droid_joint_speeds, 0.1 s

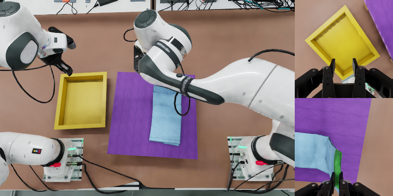R joints 104 22 -53 -94 9 99 -41, 334 -40 301, 1 -19 -98, 100 2 1, 12. L joints -7 -37 -10 -144 -6 106 21, 334 405 340, 0 0 -100, -59 -81 0, 40. Camera -42 23 1043, 32 2 -95, -1 -100 -3

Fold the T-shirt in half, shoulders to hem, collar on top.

[0.53, -0.31, -0.08, -0.17, -0.46, -0.04, 0.61, 1.00, 0.00, 0.00, 0.00, 0.00, 0.00, 0.00, 0.00, 0.55]
